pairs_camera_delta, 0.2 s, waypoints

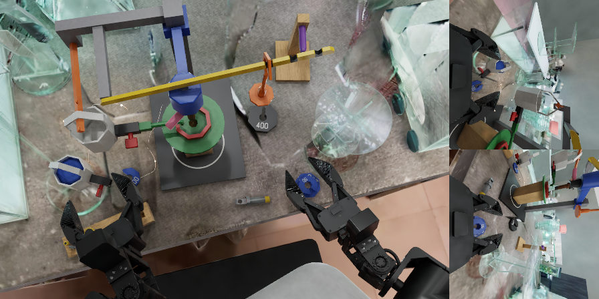R 160 38 937, -48 -73 49, 87 -49 11, 52. L -253 68 827, -50 -68 54, 83 -55 8, 88. Camera 977, 0 -23 -97

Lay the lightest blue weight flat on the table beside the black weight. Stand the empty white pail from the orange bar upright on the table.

R: position x=+29 y=+46 z=-6 rotation rx=+0.8 ry=-0.5 rz=+0.7 grip=-3 | L: position x=+18 y=-19 z=-37 rotation rx=+5.4 ry=-1.1 rz=+12.1 grip=-1
